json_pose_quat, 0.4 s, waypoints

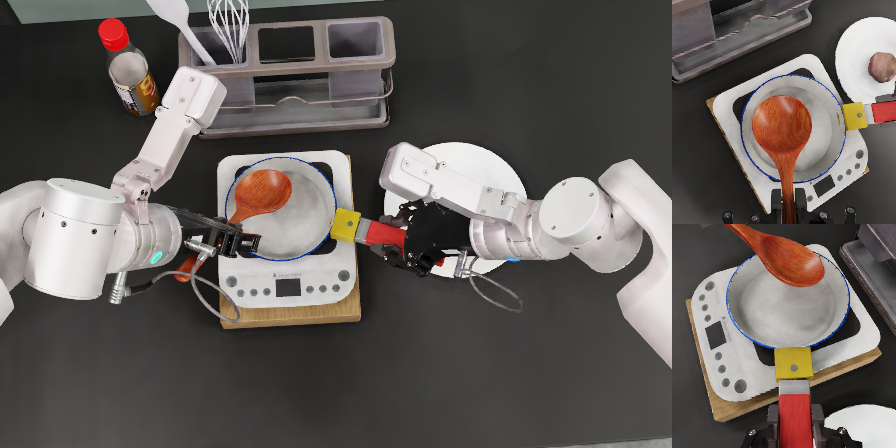R 477 -86 92, 26 65 -71, 93 -36 0, 26. L 473 87 157, 33 -37 -87, -46 -87 19, 11. Camera 160 -7 1028, 34 -2 -94, -7 -100 0
{"right": {"position": [0.477, -0.086, 0.092], "rotation": [0.213, -0.763, -0.523, -0.314], "gripper": 0.026}, "left": {"position": [0.473, 0.087, 0.157], "rotation": [0.148, 0.944, -0.209, 0.205], "gripper": 0.011}}

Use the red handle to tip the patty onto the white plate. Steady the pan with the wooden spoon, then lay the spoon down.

{"right": {"rotation": [0.213, -0.763, -0.524, -0.314], "gripper": 0.000}, "left": {"position": [0.468, 0.094, 0.136], "rotation": [0.142, 0.949, -0.197, 0.202], "gripper": 0.000}}
